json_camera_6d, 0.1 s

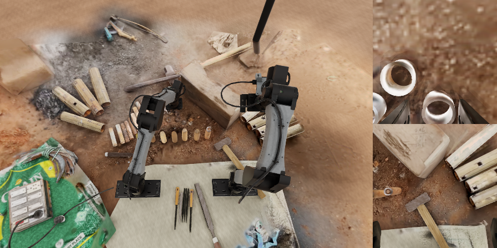R 275 -75 785, 1 2 100, 100 1 -1, 98. L -77 -106 1240, -3 20 98, 100 -7 4, 43. Camera 1064, 0 -46 -89
{"right": {"position": [0.275, -0.075, 0.785], "rotation": [0.013, -1.000, 0.018, 1.000, 0.013, -0.015], "gripper": 0.098}, "left": {"position": [-0.077, -0.106, 1.240], "rotation": [-0.077, -0.977, 0.197, 0.997, -0.069, 0.044], "gripper": 0.043}}

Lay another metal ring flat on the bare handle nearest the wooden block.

{"right": {"position": [0.274, -0.075, 0.785], "rotation": [0.015, -1.000, 0.016, 1.000, 0.014, -0.014], "gripper": 0.098}, "left": {"position": [-0.075, -0.110, 1.239], "rotation": [-0.067, -0.980, 0.188, 0.997, -0.062, 0.035], "gripper": 0.042}}
